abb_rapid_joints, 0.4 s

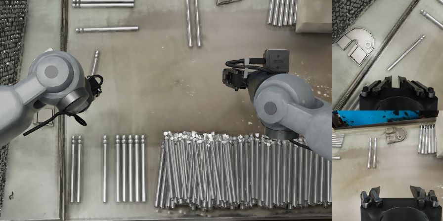R joints 43 31 -93 109 134 -17 44, 559 -225 115, 53 9 -84, 3 -100 -9, 70. L joints -5 -51 45 -96 -152 0 -85, 506 120 72, 20 -1 -98, 59 -80 13, 16. Camera 112 -49 1229, 31 -1 -95, -2 -100 0
T_ROB_R: MoveAbsJ [42.6,30.9,-92.7,109.4,133.6,-16.7,43.5], vmax, fine, tool0;
T_ROB_R: g_MoveTo 70.2;
T_ROB_L: MoveAbsJ [-4.5,-51.3,44.9,-95.6,-151.7,-0.3,-85.3], vmax, fine, tool0;
T_ROB_L: g_MoveTo 16.4;

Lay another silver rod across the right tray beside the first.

T_ROB_R: g_MoveTo 69.8;
T_ROB_L: MoveAbsJ [-6.0,-42.1,53.8,-111.6,-153.6,19.5,-84.0], vmax, fine, tool0;
T_ROB_L: g_MoveTo 16.1;
